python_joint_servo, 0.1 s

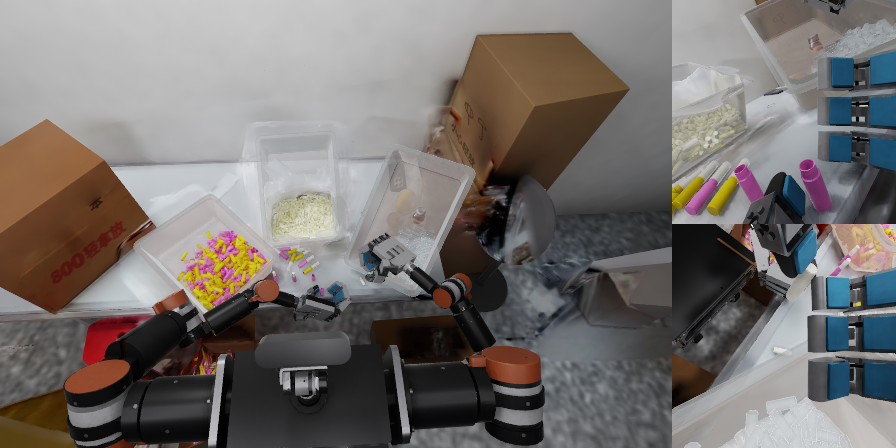R joints 122 -82 63 83 -133 26 -7, 439 -188 178, -23 29 -93, -97 -9 21, 3, tips -99 -73 130, -84 -89 119, -55 -96 105, -30 -110 99. L joints -134 -103 -26 47 86 48 161, 446 -34 35, 97 -20 -15, -19 -98 6, 25, tips -102 69 133, -93 106 130, -66 120 127, -38 131 119. Camera -103 -37 1370, 53 -4 -84, -5 -100 1
right.servo_j([2.127, -1.423, 1.091, 1.454, -2.318, 0.462, -0.117])
right.gripper.move(0.003)
right.move_thumb(-0.099, -0.073, 0.130)
right.move_index(-0.084, -0.089, 0.119)
right.move_middle(-0.055, -0.096, 0.105)
right.move_ring(-0.030, -0.110, 0.099)
left.servo_j([-2.337, -1.799, -0.456, 0.813, 1.505, 0.832, 2.805])
left.gripper.move(0.025)
left.move_thumb(-0.102, 0.069, 0.133)
left.move_index(-0.093, 0.106, 0.130)
left.move_middle(-0.066, 0.120, 0.127)
left.move_ring(-0.038, 0.131, 0.119)

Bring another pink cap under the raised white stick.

right.gripper.move(0.002)
left.servo_j([-2.337, -1.811, -0.465, 0.794, 1.506, 0.835, 2.817])
left.gripper.move(0.028)
left.move_middle(-0.066, 0.119, 0.127)
